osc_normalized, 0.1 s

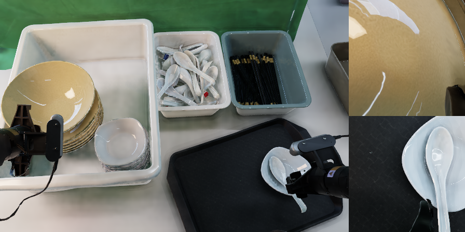R 224 -285 125, 34 9 -93, 25 -97 0, 56. L 316 316 188, 54 1 -84, -84 7 -54, 3. Camera 9 17 778, 52 -1 -86, -2 -100 0

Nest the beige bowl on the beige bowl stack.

[0.003, -0.001, -0.002, 0.000, 0.000, 0.000, -0.13, 0.000, 0.000, 0.000, 0.000, 0.000, 0.000, 1.00]
